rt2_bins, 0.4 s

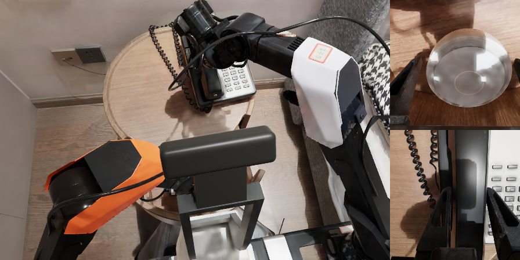R 460 -66 691, 57 0 -82, 4 -100 3, 37. L 195 12 520, 21 -4 -98, -17 -98 0, 99. Camera 30 36 1307, 37 -6 -93, -17 -98 0

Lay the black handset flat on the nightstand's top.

0 129 128 127 126 130 127 255 127 131 161 128 128 128 1
